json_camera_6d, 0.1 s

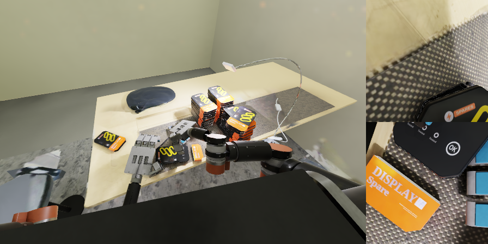R -9 148 689, 31 84 44, 9 44 -90, 39, tips -99 -62 138, -102 -115 137, -75 -131 134, -49 -146 130. L -140 191 655, -2 46 89, -44 -80 40, 116, tips -103 44 145, -141 180 140, -112 198 138, -80 209 137. Base. Head -11 49. Camera 648, 0 -68 -74
{"right": {"position": [-0.009, 0.148, 0.689], "rotation": [0.947, -0.315, -0.064, 0.085, 0.438, -0.895], "gripper": 0.039, "thumb": [-0.099, -0.062, 0.138], "index": [-0.102, -0.115, 0.137], "middle": [-0.075, -0.131, 0.134], "ring": [-0.049, -0.146, 0.130]}, "left": {"position": [-0.140, 0.191, 0.655], "rotation": [-0.899, 0.378, -0.220, -0.437, -0.803, 0.405], "gripper": 0.116, "thumb": [-0.103, 0.044, 0.145], "index": [-0.141, 0.180, 0.140], "middle": [-0.112, 0.198, 0.138], "ring": [-0.080, 0.209, 0.137]}, "base": [0.000, 0.000, 0.000], "head": [-0.200, 0.848]}

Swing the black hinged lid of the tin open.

{"right": {"position": [-0.009, 0.143, 0.672], "rotation": [0.944, -0.326, -0.047, 0.106, 0.436, -0.894], "gripper": 0.040, "thumb": [-0.099, -0.062, 0.138], "index": [-0.102, -0.115, 0.137], "middle": [-0.075, -0.131, 0.134], "ring": [-0.049, -0.146, 0.130]}, "left": {"position": [-0.168, 0.189, 0.650], "rotation": [-0.926, 0.314, -0.210, -0.376, -0.819, 0.434], "gripper": 0.114, "thumb": [-0.103, 0.044, 0.145], "index": [-0.140, 0.180, 0.140], "middle": [-0.112, 0.198, 0.138], "ring": [-0.080, 0.208, 0.137]}, "base": [0.000, 0.000, 0.001], "head": [-0.200, 0.848]}
